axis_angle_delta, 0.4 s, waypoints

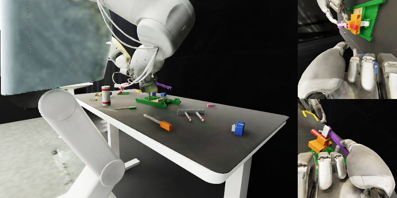R 468 -21 120, 81 58 5, 6 -17 98, 9, tips -32 -87 197, -29 -100 196, -18 -75 101, 2 -78 93, 20 -85 82. L 510 110 124, -11 -87 -48, 70 28 -66, 23, tips -45 84 194, -44 115 195, -21 77 100, 0 79 94, 18 86 83. Camera -139 -683 200, 63 75 -19, 77 -64 0

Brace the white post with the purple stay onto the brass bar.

right position: -0.2 0.1 -0.6; rotation: 1.00 0.09 -0.02 6.1; gripper: 0.0; thumb: 0.0 0.0 0.0; index: 0.0 0.0 0.0; ring: 0.0 0.0 0.0
left position: 0.0 0.0 0.0; gripper: 2.5; thumb: 0.1 0.1 0.0; index: 0.1 -0.1 -0.1
